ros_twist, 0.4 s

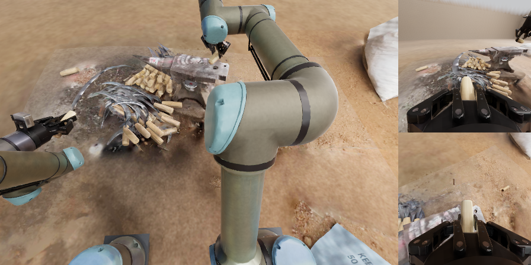R 799 -131 439, 25 -22 -94, -61 -79 3, 33. L 503 493 368, 84 -27 -46, -30 -96 1, 33. Camera 77 -4 957, 50 -4 -87, -4 -100 2

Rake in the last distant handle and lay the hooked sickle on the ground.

right_twist: {linear: {x: 0.014, y: 0.129, z: -0.009}, angular: {x: -0.03, y: -0.01, z: 0.16}}
right_gripper: {position: 0.000}
left_twist: {linear: {x: 0.121, y: 0.236, z: -0.016}, angular: {x: -0.04, y: 0.02, z: 0.47}}
left_gripper: {position: 0.000}
